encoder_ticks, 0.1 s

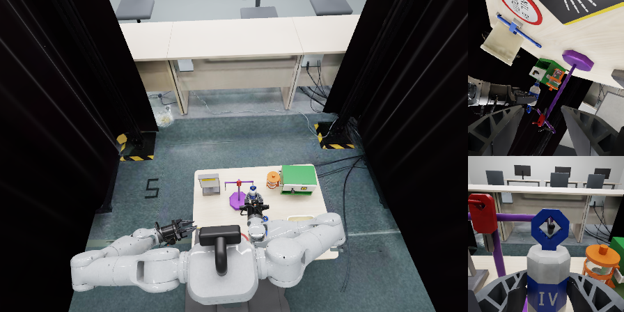R joints -41 -34 -17 -128 57 -20 -83, 394 -151 213, 95 -4 -31, -4 -100 0, 38. L joints 69 -10 -12 -98 102 24 47, 270 165 169, 33 -92 -21, 79 39 -48, 41. Camera -155 -43 1414, 56 -1 -83, -5 -100 -2
1586,1658,1855,588,2691,1823,1103,38,2838,1937,1908,937,3209,2317,2587,41

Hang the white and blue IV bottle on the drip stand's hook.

1549,1637,1878,638,2642,1810,1110,0,2838,1937,1908,937,3209,2317,2587,42
